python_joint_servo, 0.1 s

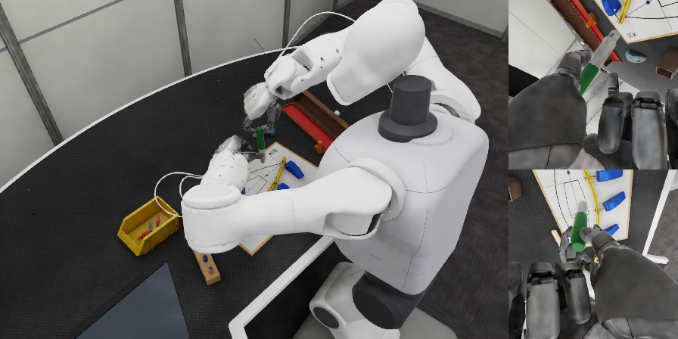R joints 127 -22 -29 98 -75 27 -11, 440 15 273, 6 -18 -98, -80 -60 6, 18, tips -50 -83 194, -48 -111 195, -28 -79 95, -8 -80 88, 11 -87 81. L joints 102 -53 -33 103 -55 -16 -1, 435 42 198, -16 -72 -68, 99 -11 -11, 39, tips -52 75 192, -51 125 193, -26 85 90, -5 87 85, 13 92 75. Camera -201 729 1111, 47 -50 -73, -73 -68 0
right.servo_j([2.214, -0.390, -0.504, 1.716, -1.307, 0.468, -0.194])
right.gripper.move(0.018)
right.move_thumb(-0.050, -0.083, 0.194)
right.move_index(-0.048, -0.111, 0.195)
right.move_middle(-0.028, -0.079, 0.095)
right.move_ring(-0.008, -0.080, 0.088)
right.move_little(0.011, -0.087, 0.081)
left.servo_j([1.782, -0.921, -0.569, 1.800, -0.962, -0.283, -0.025])
left.gripper.move(0.039)
left.move_thumb(-0.052, 0.075, 0.192)
left.move_index(-0.051, 0.125, 0.193)
left.move_middle(-0.026, 0.085, 0.090)
left.move_ring(-0.005, 0.087, 0.085)
left.move_little(0.013, 0.092, 0.075)

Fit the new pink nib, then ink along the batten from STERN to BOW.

right.gripper.move(0.000)
right.move_index(-0.048, -0.110, 0.195)
left.servo_j([1.733, -0.880, -0.566, 1.778, -0.968, -0.355, -0.007])
left.gripper.move(0.042)
left.move_index(-0.051, 0.124, 0.192)
